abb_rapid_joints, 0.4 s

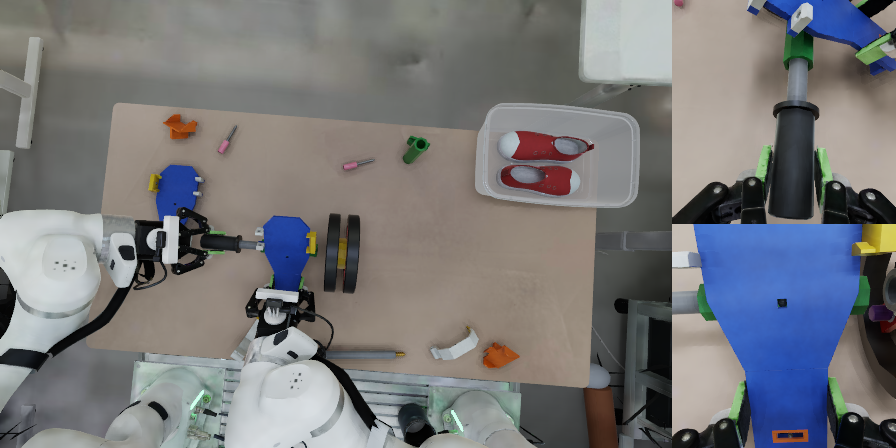R joints 13 21 56 -121 -73 124 116, 350 110 63, 64 0 -77, 1 -100 0, 59. L joints -11 -11 13 -147 -56 122 130, 424 267 79, 0 -73 -69, -100 -1 1, 33. Camera 448 11 819, 5 0 -100, 8 -100 0
T_ROB_R: MoveAbsJ [13.3,20.8,55.9,-120.8,-73.2,123.7,116.4], vmax, fine, tool0;
T_ROB_R: g_MoveTo 58.7;
T_ROB_L: MoveAbsJ [-11.1,-11.2,13.1,-147.1,-56.0,121.7,129.6], vmax, fine, tool0;
T_ROB_L: g_MoveTo 33.0;

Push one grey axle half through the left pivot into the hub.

T_ROB_R: g_MoveTo 18.3;
T_ROB_L: MoveAbsJ [-12.1,-11.6,12.0,-147.5,-57.2,123.0,128.9], vmax, fine, tool0;
T_ROB_L: g_MoveTo 0.0;
